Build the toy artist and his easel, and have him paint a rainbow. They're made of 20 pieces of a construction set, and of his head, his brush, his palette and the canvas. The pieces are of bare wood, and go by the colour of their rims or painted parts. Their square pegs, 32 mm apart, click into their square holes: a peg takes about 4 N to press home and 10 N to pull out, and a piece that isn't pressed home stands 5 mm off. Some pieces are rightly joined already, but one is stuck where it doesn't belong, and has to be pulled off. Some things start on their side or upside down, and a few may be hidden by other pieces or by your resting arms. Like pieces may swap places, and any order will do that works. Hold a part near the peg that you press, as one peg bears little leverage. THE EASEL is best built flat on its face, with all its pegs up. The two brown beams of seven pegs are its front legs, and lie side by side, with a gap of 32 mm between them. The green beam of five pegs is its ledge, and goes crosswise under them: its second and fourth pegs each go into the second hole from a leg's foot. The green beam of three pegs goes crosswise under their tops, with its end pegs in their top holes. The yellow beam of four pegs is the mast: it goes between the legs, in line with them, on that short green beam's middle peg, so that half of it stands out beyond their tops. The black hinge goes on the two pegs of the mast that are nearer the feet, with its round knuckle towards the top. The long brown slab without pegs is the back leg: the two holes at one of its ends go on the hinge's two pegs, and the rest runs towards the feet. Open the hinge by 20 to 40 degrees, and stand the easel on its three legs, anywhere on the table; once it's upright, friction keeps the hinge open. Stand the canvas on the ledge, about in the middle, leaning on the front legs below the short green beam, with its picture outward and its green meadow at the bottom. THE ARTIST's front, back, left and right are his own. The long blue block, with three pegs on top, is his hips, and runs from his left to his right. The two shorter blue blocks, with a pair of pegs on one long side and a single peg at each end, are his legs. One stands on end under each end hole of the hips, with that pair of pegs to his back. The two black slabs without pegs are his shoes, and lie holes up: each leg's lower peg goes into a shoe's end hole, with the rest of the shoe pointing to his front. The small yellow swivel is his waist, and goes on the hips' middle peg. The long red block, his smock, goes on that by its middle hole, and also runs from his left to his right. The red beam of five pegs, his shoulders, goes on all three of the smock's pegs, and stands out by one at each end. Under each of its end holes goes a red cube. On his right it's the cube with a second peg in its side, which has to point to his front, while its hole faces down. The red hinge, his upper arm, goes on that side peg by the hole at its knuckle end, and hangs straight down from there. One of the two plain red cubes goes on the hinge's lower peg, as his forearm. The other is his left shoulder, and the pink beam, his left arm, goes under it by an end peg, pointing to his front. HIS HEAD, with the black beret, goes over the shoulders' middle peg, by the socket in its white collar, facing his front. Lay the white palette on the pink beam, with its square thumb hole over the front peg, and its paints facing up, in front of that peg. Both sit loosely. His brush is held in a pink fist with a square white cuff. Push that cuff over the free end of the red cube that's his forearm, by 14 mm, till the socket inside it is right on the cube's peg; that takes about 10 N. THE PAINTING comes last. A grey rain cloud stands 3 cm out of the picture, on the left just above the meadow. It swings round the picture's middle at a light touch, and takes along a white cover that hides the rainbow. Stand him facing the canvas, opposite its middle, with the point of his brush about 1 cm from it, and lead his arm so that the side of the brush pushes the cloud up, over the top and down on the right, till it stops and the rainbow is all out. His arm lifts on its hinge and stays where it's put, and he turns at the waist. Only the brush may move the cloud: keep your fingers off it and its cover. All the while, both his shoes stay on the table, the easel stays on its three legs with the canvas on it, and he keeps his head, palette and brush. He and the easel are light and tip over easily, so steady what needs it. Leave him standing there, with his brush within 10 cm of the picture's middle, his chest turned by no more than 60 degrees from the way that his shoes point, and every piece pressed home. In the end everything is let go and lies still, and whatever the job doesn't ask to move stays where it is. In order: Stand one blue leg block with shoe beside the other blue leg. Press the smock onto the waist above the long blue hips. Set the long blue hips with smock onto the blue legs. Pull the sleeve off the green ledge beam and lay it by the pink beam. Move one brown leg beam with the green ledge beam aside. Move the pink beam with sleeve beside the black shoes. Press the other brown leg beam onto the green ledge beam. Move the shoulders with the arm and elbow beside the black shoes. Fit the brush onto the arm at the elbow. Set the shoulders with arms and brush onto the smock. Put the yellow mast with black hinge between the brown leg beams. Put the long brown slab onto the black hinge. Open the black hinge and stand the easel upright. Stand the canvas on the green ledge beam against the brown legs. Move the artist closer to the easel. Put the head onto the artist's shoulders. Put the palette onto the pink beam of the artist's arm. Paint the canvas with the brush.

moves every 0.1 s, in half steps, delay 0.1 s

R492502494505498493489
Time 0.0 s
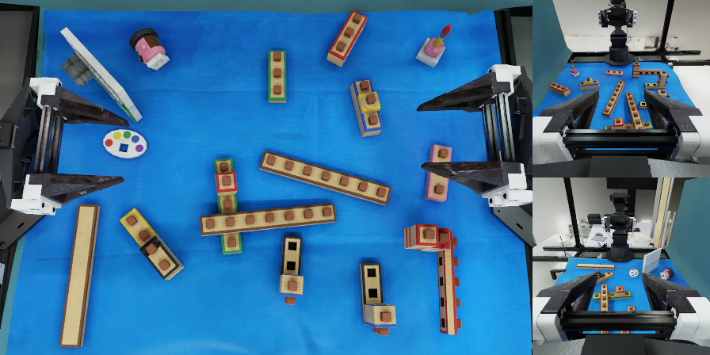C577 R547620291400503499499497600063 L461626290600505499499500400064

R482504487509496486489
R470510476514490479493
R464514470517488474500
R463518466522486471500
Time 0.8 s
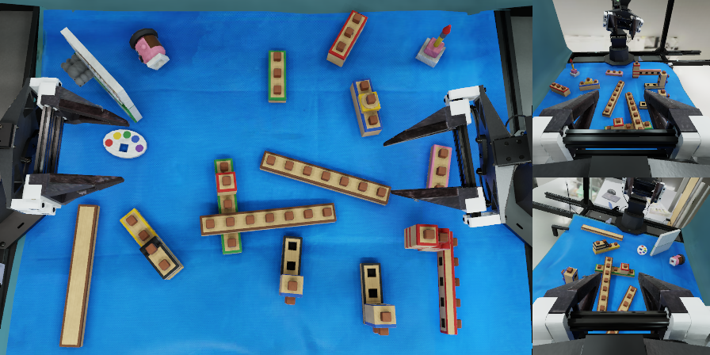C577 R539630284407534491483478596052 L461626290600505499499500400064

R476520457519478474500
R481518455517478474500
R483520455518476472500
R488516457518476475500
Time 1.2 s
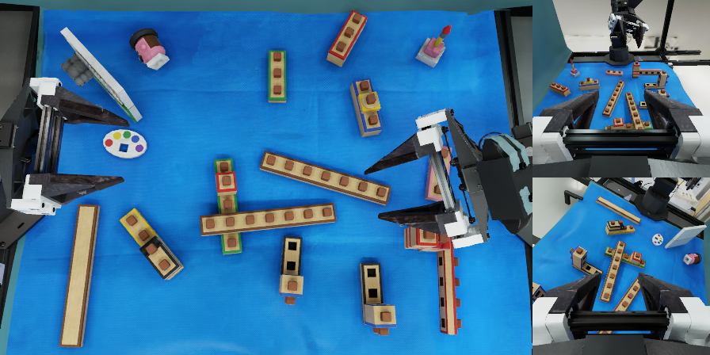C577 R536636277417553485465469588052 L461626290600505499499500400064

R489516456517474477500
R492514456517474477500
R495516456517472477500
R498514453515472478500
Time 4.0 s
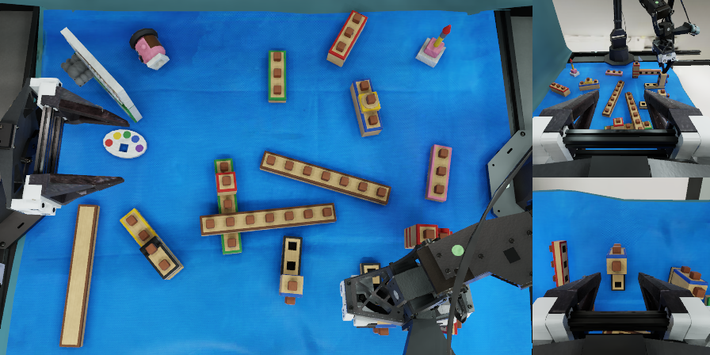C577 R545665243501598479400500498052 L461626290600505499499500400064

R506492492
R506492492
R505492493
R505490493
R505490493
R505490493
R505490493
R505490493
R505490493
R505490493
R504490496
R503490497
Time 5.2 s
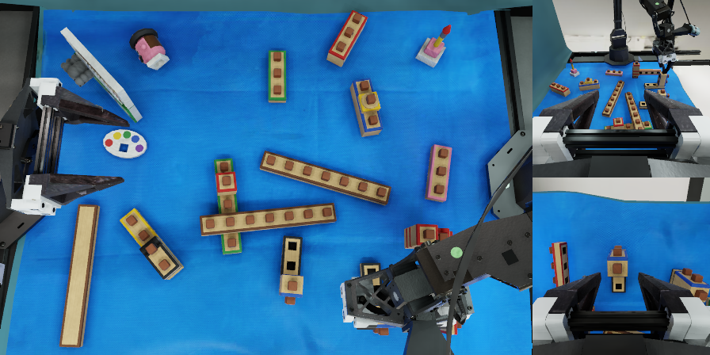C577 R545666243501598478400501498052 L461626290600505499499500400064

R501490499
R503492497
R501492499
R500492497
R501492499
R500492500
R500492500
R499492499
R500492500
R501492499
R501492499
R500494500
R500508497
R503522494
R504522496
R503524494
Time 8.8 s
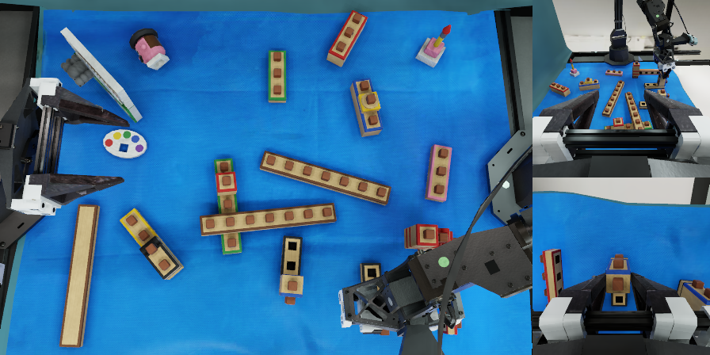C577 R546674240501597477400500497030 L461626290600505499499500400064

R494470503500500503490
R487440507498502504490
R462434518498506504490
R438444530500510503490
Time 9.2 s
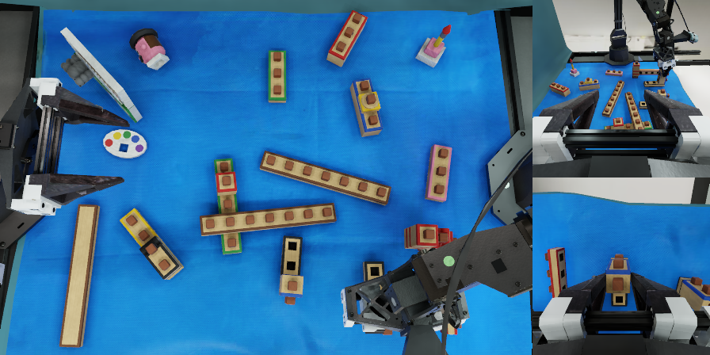C577 R546670241501597477400500497030 L461626290600505499499500400064

R424460548499514501490
R420472555500518500490
R426474552499516501490
R433482548500512503490
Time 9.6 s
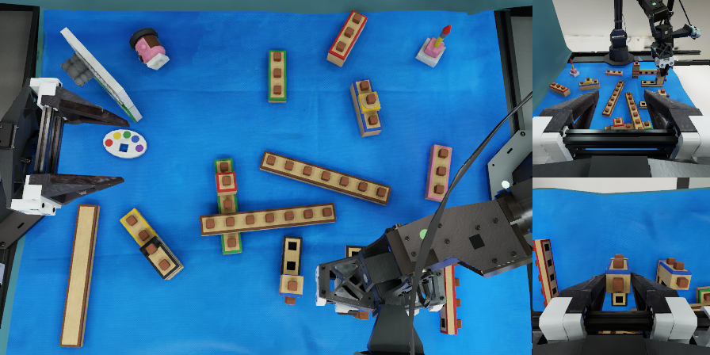C577 R535665247500597477400501505030 L461626290600505499499500400064

R443486542500510503490
R453488535500508503490
R471500516
R484508504499500501490
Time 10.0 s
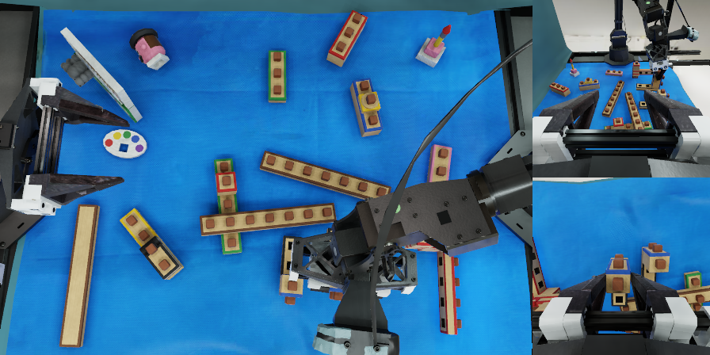C577 R528664253499597478401501511030 L461626290600505499499500400064

R490510495
R493510493499496501490
R496506496
R500506494
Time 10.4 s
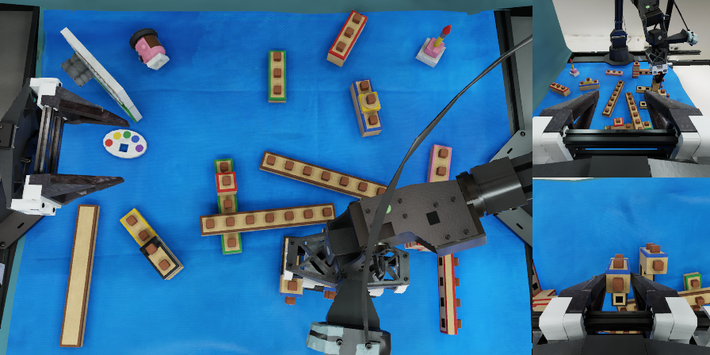C577 R527666253498597478401501510030 L461626290600505499499500400064

R502508493
R502512490
R503512492500496500490
R502508496
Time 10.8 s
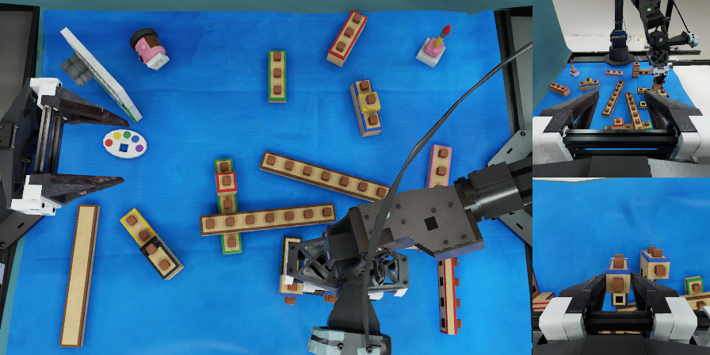C577 R527668252498597478400500509030 L461626290600505499499500400064

hold
hold
hold
R500508500
R503514497
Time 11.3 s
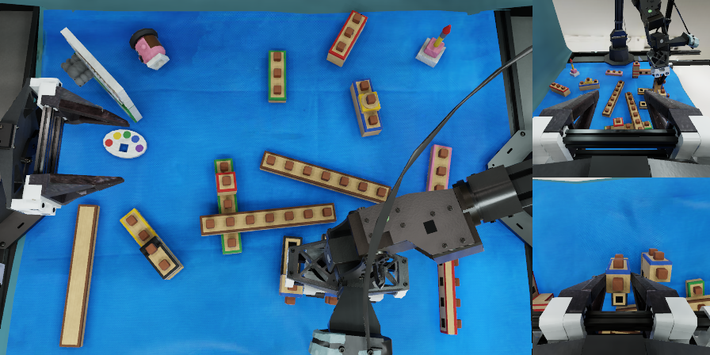C577 R527669251499597478400500508030 L461626290600505499499500400064

R502516496499498499490
R503516494
R503514494
R502514496
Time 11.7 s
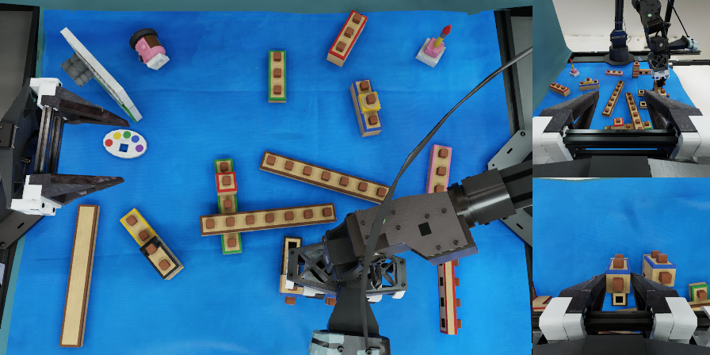C577 R527672251499597477400501508030 L461626290600505499499500400064

R502512496
R504514496499498499490
R503510497
R503508497
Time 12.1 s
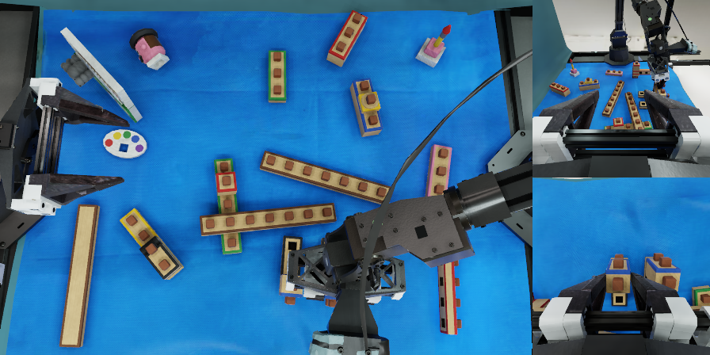C577 R528674250500597477400501507030 L461626290600505499499500400064

R500504500
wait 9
R501504501
R501504501
hold
hold
R501504501501502499490
R501506501
R501504501
R501504501
R503504500
R501506501
hold
R501504501
R503504500
R501506501
R501504501
R503504500
R503504500
R501506501
R501504501
R501504501
R501504501
R500500503
R498496504
R501498504501500499518
R500498503501500499518
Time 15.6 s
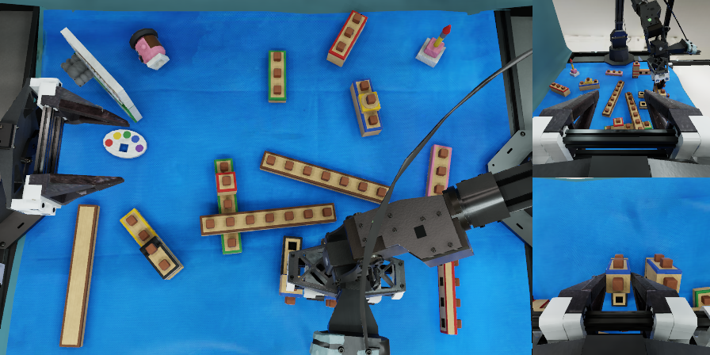C577 R528674250500597477400501507031 L461626290600505499499500400064

R500496503500500500515
R498496504
R497494503
R497494503
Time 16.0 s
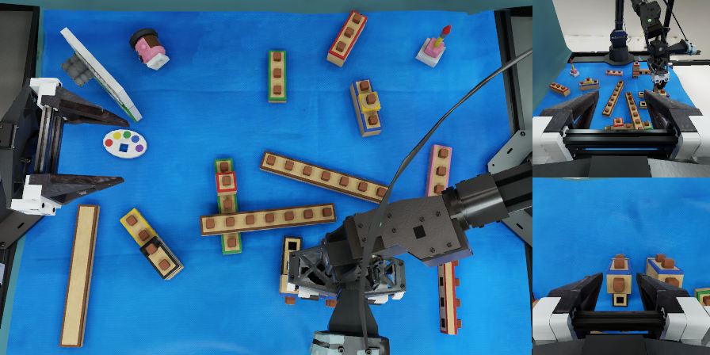C577 R528675250501597477400502507047 L461626290600505499499500400064

R498496504
R491472508500502503500
R485450516500504506500
R480432529500504508505
R477424540501506510505
R471450563507508507500
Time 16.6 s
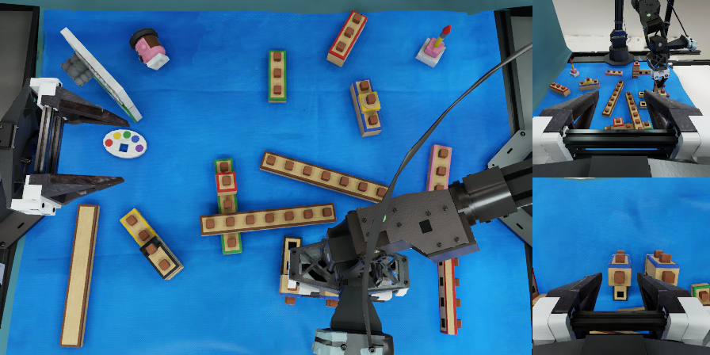C577 R528670252500597477400502506050 L461626290600505499499500400064

R467476577510508505500
R466494584511508503500
R465498586511510503500
R470498588514512503500
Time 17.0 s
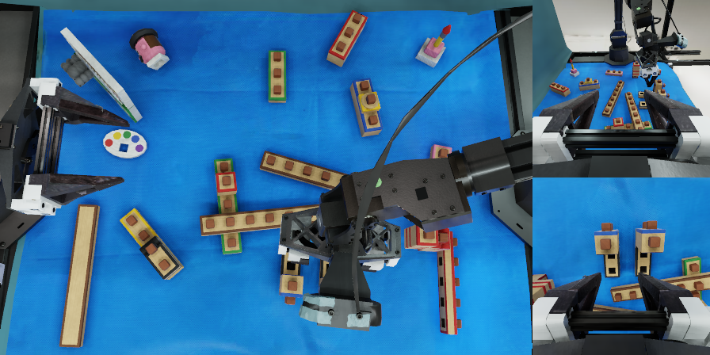C577 R524668264499598482401501510051 L461626290600505499499500400064

R469496591514512503500
R478492564510508505500
R480494567508508503500
R483496576511508503500
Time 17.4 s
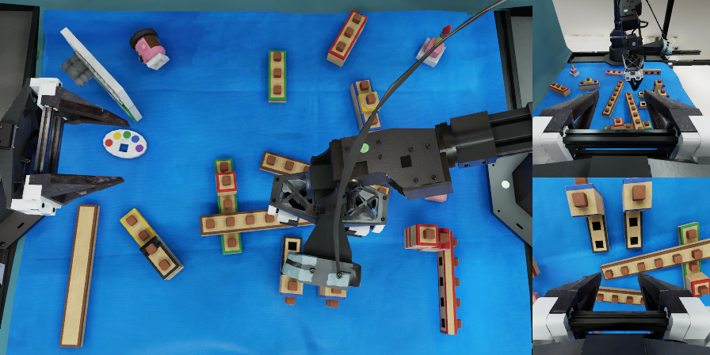C577 R522669276498599488401500516051 L461626290600505499499500400064

R481496591513510502500
R483494567510508502500
R489492567510508502500
R489492573510508502500
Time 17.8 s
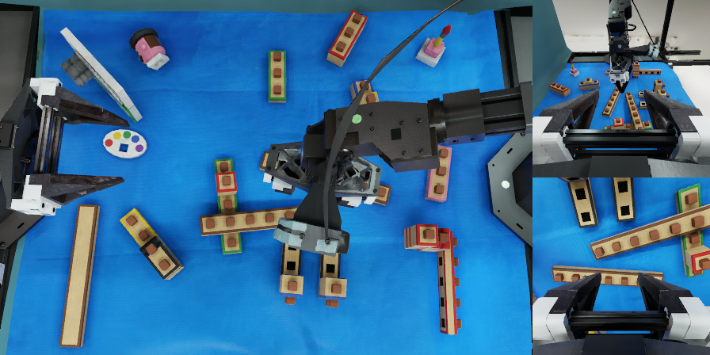C577 R520670287498600494402499520051 L461626290600505499499500400064

R491494590514510501500
R493494599514512501500
R497494598514512501500
R499496596513510499500
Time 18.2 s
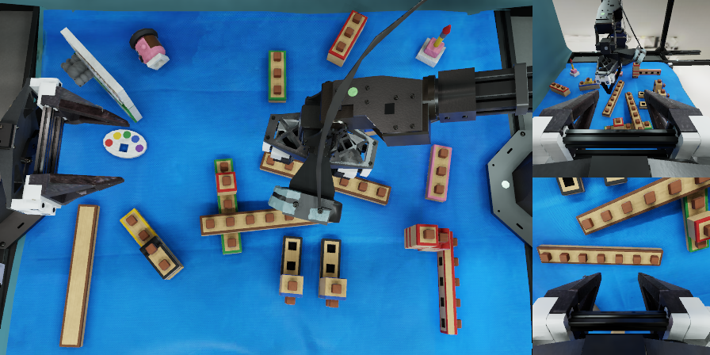C577 R520671300499600501403499525051 L461626290600505499499500400064

R503494598513510499500
R507494597514512498500
R509492598514512498500
R512492595514510498500
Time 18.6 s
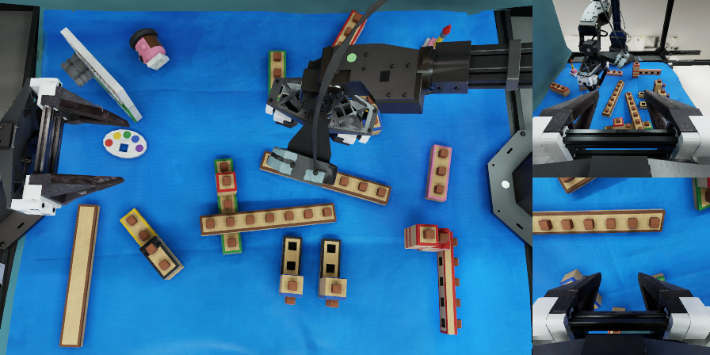C577 R522672315502600507405499530051 L461626290600505499499500400064

R515490595514510498500
R517490596514512498500
R510488567510508499500
R514488566510508499500
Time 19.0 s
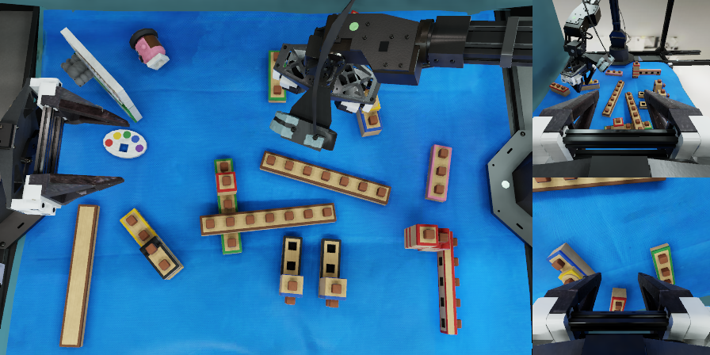C577 R525673329505599513406500535051 L461626290600505499499500400064

R520486574511508498500
R526488587513510496500
R518486570509508498500
R521488570510508496500
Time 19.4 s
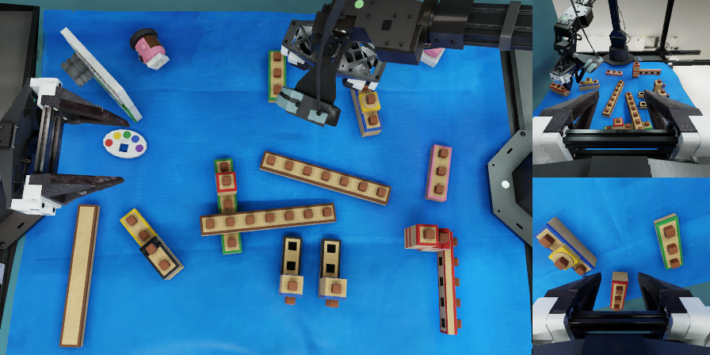C577 R529673339508598518408501539051 L461626290600505499499500400064

R525486575513508496500
R529486579513510496500
R524484567509508498500
R519496553507506499500
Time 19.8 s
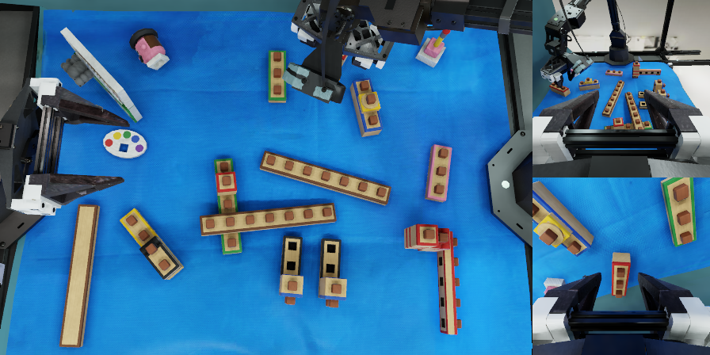C577 R533673349512597521410502543051 L461626290600505499499500400064

R514504544507506499500
R511508539507504499500
R513508534507504499500
R513506529506504500500
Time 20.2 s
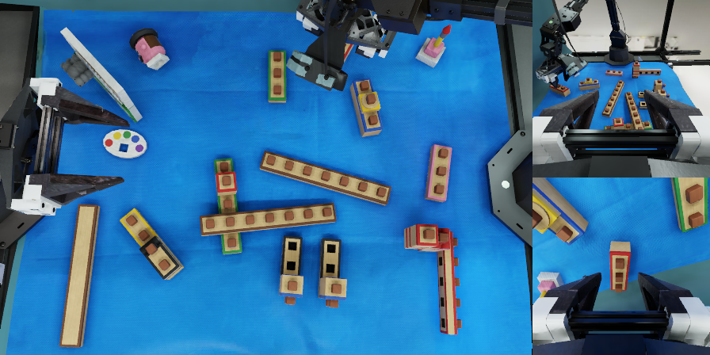C577 R535675354514596523410502544051 L461626290600505499499500400064

R513504523504504499500
R511504517
R509506516
R511510515
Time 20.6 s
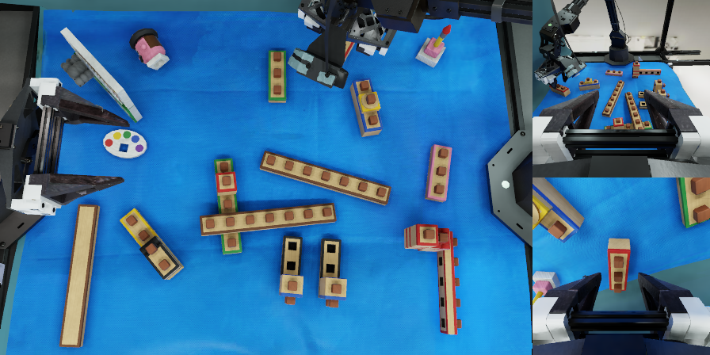C577 R536677356514596524410502545051 L461626290600505499499500400064

R511510515
R509506516503506500500
R508500514
R509496513
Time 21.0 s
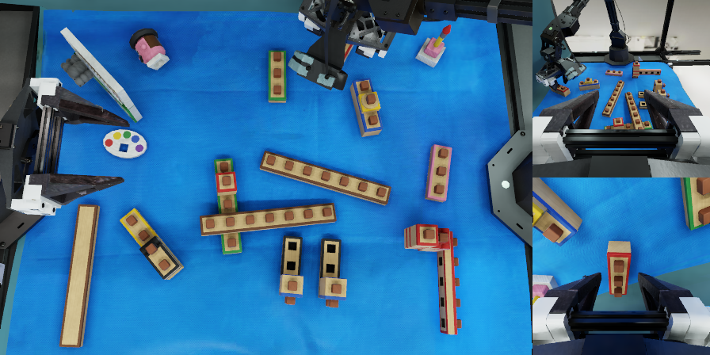C577 R537680357514596524411501545051 L461626290600505499499500400064

R508494512
R507494513
R508494512
R508494512
R507494510
R507494510
R508494512
R508492512
R505494509
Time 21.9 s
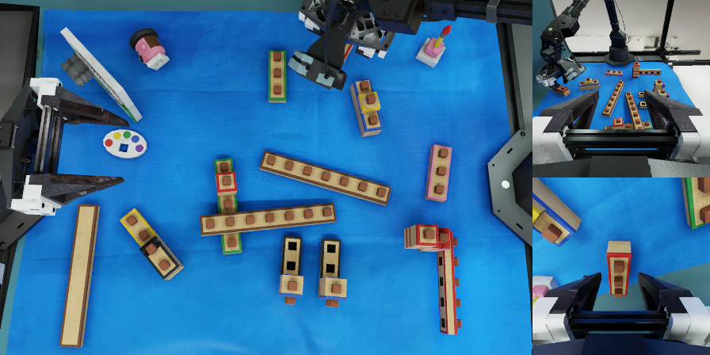C577 R537680357514596524411501546051 L461626290600505499499500400064

R502492509
R501494504
R499494501
R497494503
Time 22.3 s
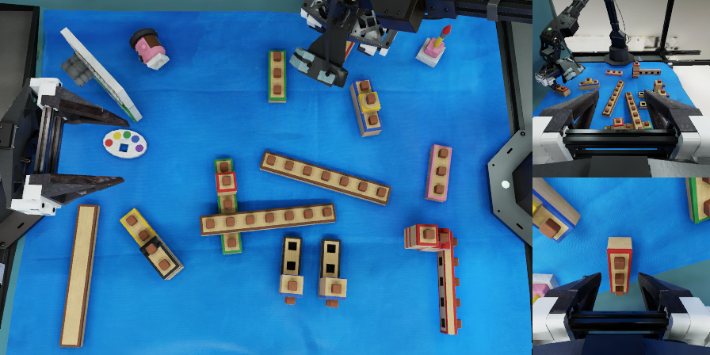C577 R538680358515596525412501547051 L461626290600505499499500400064

R499496501
R497494500
R497494500
R496494501
R497494500
R499496501
R497494500
R497494503
R499496501
R497494500
R500508506
R501522510
R501522510
R505528509
R504526504
R504526504
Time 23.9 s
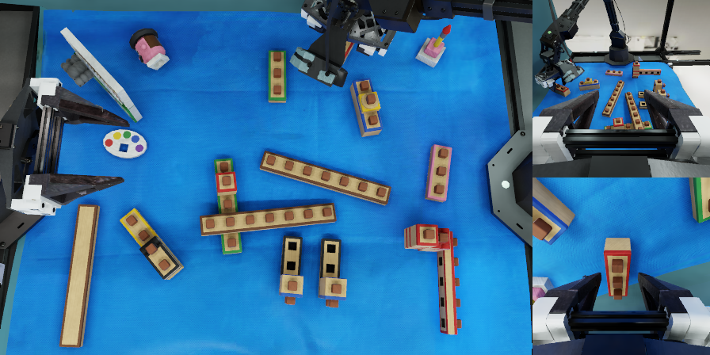C577 R538683360514596525412501547051 L461626290600505499499500400064

R503522503
R503520503
R504520504
R503520506
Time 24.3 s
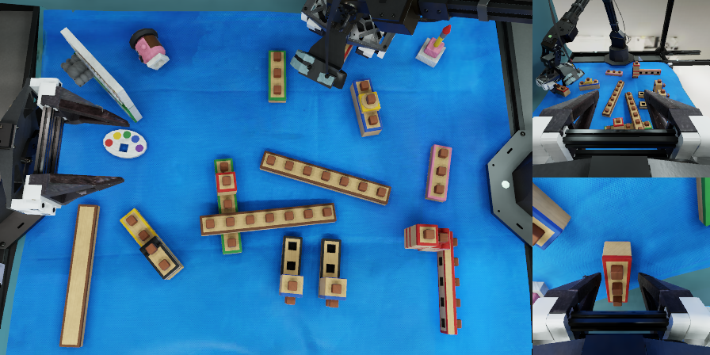C577 R538686360514596525412501547051 L461626290600505499499500400064

R504516504
R503512500
R501506499
R501506499
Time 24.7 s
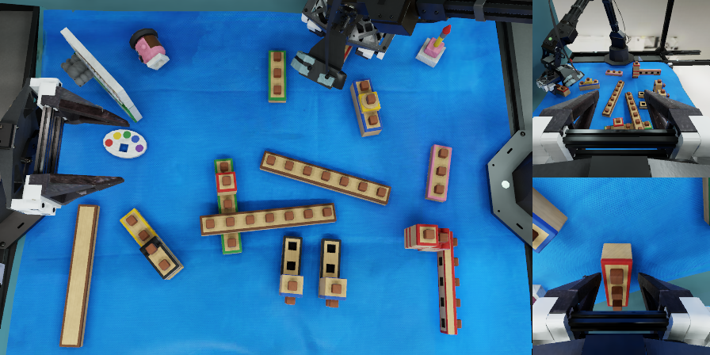C577 R539688361514596525412501547051 L461626290600505499499500400064

R501506499
R501504499
R501504499500500500460
R501504499500500500460
R500504500500500500463
R500504500500500500470
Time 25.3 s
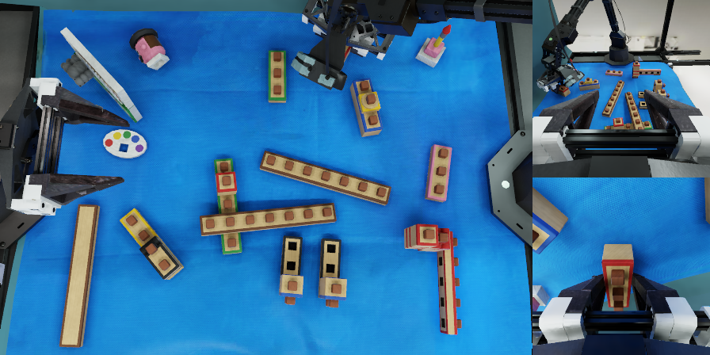C577 R539688361514596525412501547031 L461626290600505499499500400064

R499504499500502500470
R499504499500500500470
hold
hold
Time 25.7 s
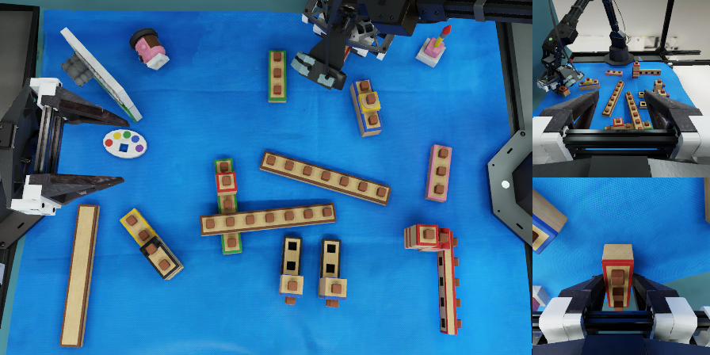C577 R539688361514596525412500547031 L461626290600505499499500400064

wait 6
R496470501501500501490
R493438504501498504490
R490412504503498506490
R486392505505500509490
R487404477504488507490
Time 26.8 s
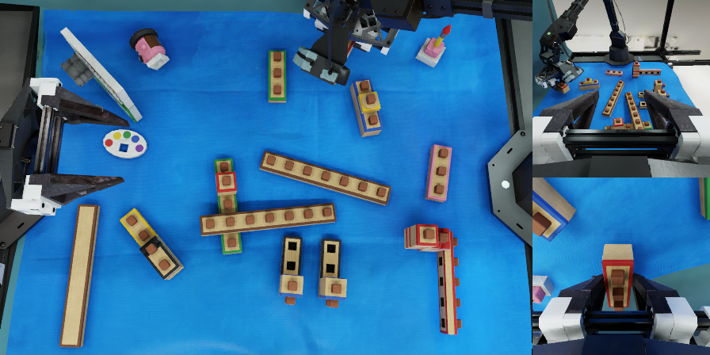C577 R539682361515596525412502547031 L461626290600505499499500400064

R489420450501476504490
R488440446500476503490
R490458436500470503490
R493466430498464504490
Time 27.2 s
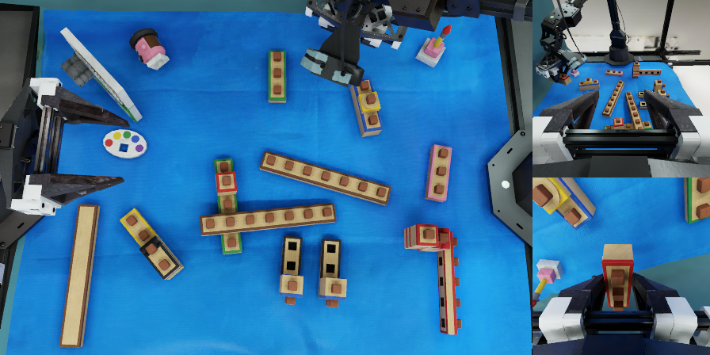C577 R539672355512596526407501536031 L461626290600505499499500400064

R496466422500458506490
R499468419500458503490
R505472420500458503490
R509474421500458503490
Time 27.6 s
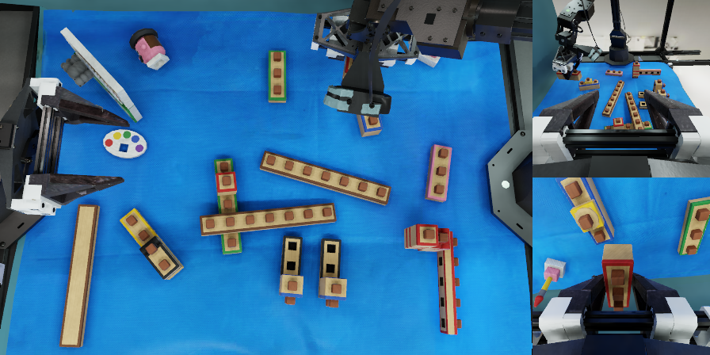C577 R539668342505596528401502513031 L461626290600505499499500400064

R512474424500458503490
R514478427500460503490
R511484449500472503490
R510490458500476503490
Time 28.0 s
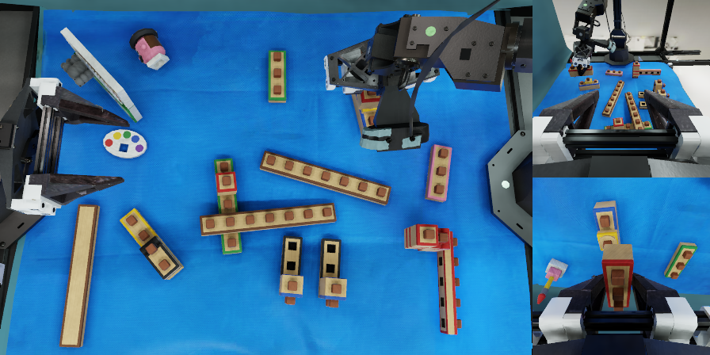C577 R542665330498596528401502488031 L461626290600505499499500400064

R511492462501476501490
R507494472501482501490
R503504486501492501490
R503512500
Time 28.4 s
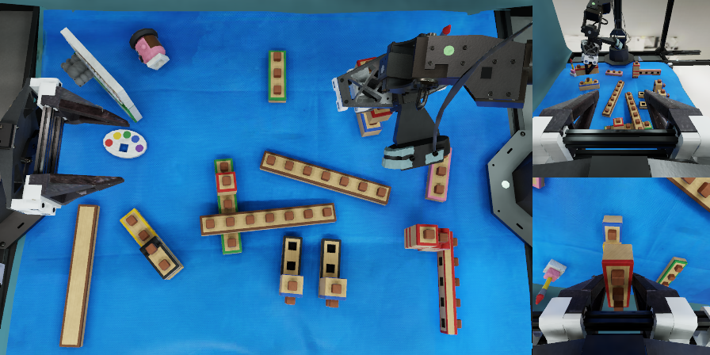C577 R544665325495596528403502477031 L461626290600505499499500400064

R503516503
R503516503499502501490
R503512503
R503512506
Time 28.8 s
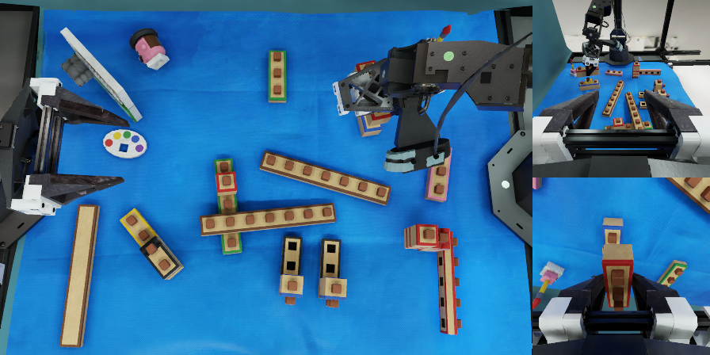C577 R544667325494596528403501476031 L461626290600505499499500400064

R502514509500504500490
R504514510
R504514507
R503508506
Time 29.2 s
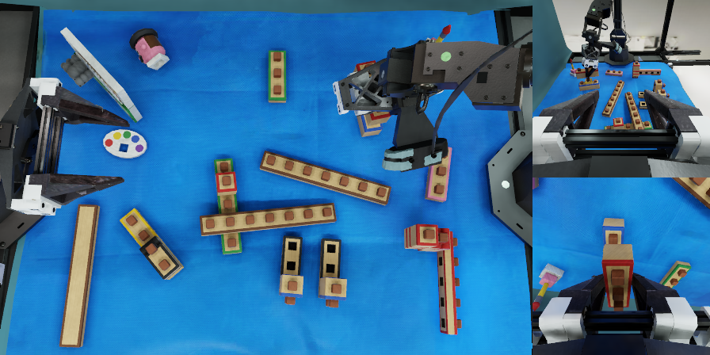C577 R544670326494596528403500477031 L461626290600505499499500400064

R503504503
hold
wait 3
R503506503500506500490
R505512506499506501490
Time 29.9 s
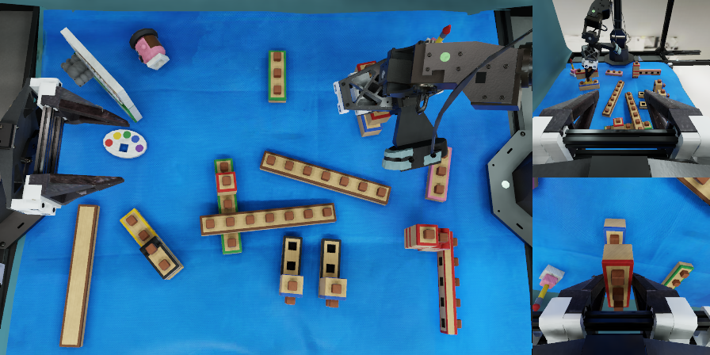C577 R545671327494596528402501478031 L461626290600505499499500400064

R507516507500506500490
R507514507500506500490
R505514506
R507514505500504500490
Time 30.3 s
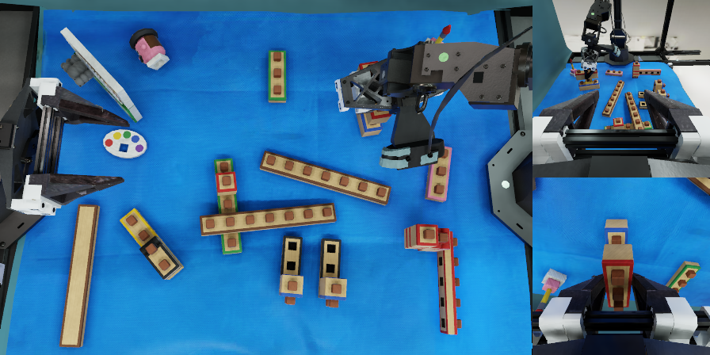C577 R546673328495596528402500481031 L461626290600505499499500400064

R504512504
R503510503
R501508501
R500506500499498499490
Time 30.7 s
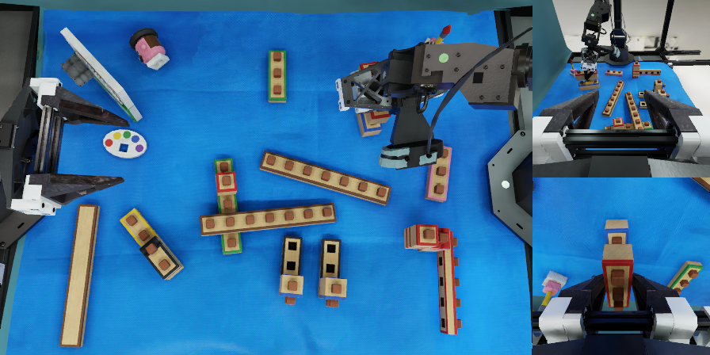C577 R546673328494596528401499483031 L461626290600505499499500400064

R500506500
R503508500
R501506501
R500506500
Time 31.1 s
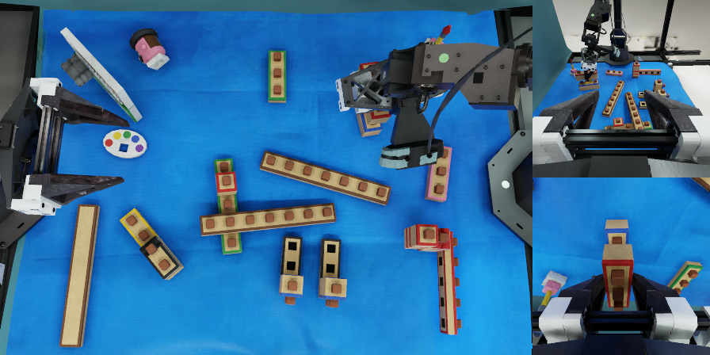C577 R546673328494596528402499482031 L461626290600505499499500400064

R501506501
R503508500
R501506501
R501508501
R501506501
R501506501
R501506501
R501506501
R501506501
R496482498499500501490
R487456495498500504490
R475442485500494506490
R464436473501488507490
R474464481501490504490
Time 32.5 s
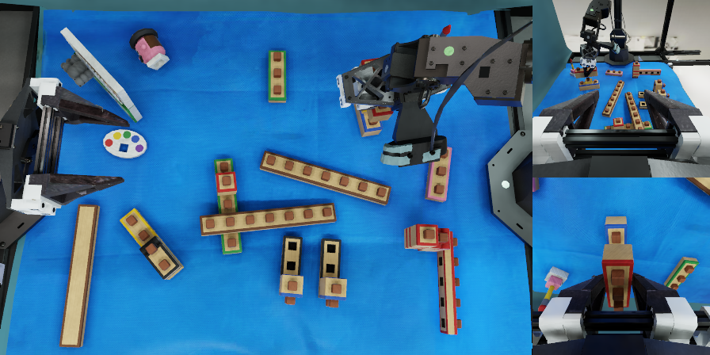C577 R545669327494596528402499482031 L461626290600505499499500400064

R485490489501494501490
R491502502
R494506505501500501490
R498508507
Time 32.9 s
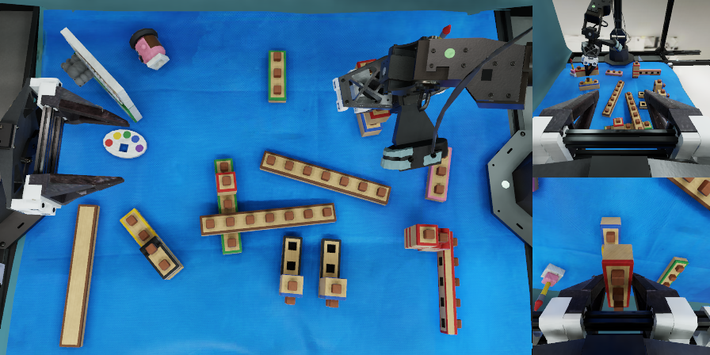C577 R544667326493596528402499479031 L461626290600505499499500400064

R504512507501502499490
R505514509
R504510507
R500504503
